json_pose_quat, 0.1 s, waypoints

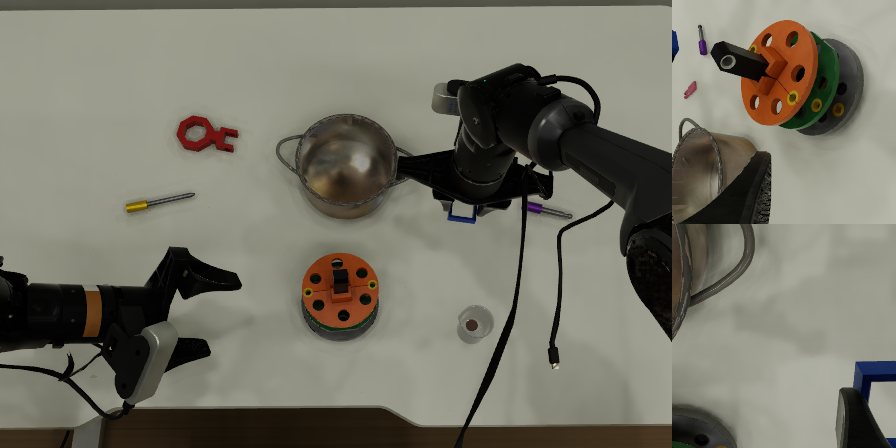R 346 -140 105, -1 0 -100, -12 -99 0, 31. L 203 137 105, 16 -81 -57, -58 39 -72, 92. Camera 6 -3 885, 37 1 -93, 3 -100 0
{"right": {"position": [0.346, -0.140, 0.105], "rotation": [0.000, 0.998, -0.061, -0.004], "gripper": 0.031}, "left": {"position": [0.203, 0.137, 0.105], "rotation": [0.073, 0.307, -0.830, 0.459], "gripper": 0.092}}

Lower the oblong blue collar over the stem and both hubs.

{"right": {"position": [0.288, -0.073, 0.140], "rotation": [0.004, 1.000, 0.007, -0.007], "gripper": 0.026}, "left": {"position": [0.203, 0.138, 0.105], "rotation": [0.074, 0.306, -0.832, 0.457], "gripper": 0.093}}
